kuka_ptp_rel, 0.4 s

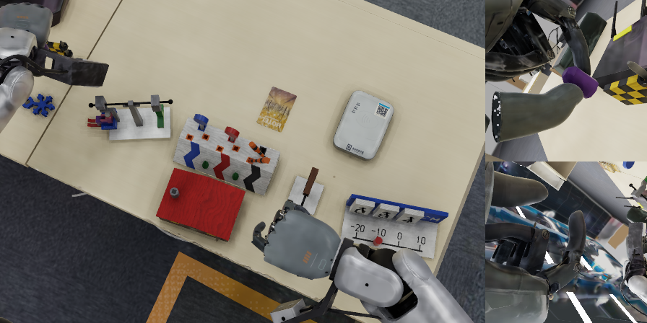R joints -56 -18 76 -92 75 -11 -25, 325 33 241, 59 35 -73, -48 88 4, 25, tips -47 149 34, -12 175 84, -19 121 31, -40 123 35, -59 115 34. L joints -24 46 -12 -81 -35 -42 33, 438 556 157, -15 32 -94, -92 -40 1, 14, tips 45 -121 82, 40 -144 117, 16 -111 61, -1 -116 67, -23 -112 66. Camera 140 -5 1228, 25 13 -96, 47 -88 0

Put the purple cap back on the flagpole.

R: GRIP(25.9)
L: PTP_REL {A1 -3.83, A2 -4.37, A3 0.35, A4 4.25, A5 -4.73, A6 -1.38, A7 -0.45}
L: GRIP(0.1)
